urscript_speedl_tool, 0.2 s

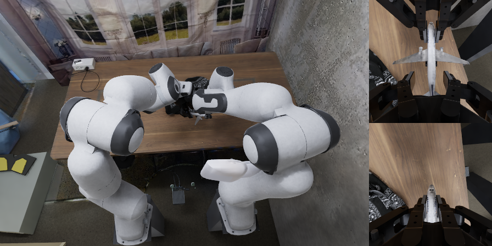R 105 955 616, -13 99 2, -16 0 -99, 14. L 22 952 634, 46 88 -8, -16 -1 -99, 47. Camera 1129, -1 86 51, 100 1 0

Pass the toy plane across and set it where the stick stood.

speedl(in_tool([0.000, 0.000, 0.000, 0.00, 0.00, 0.00]), a=5) # right
rq_move(255) # right
speedl(in_tool([0.000, 0.000, 0.000, 0.00, 0.00, 0.00]), a=5) # left
rq_move(114) # left
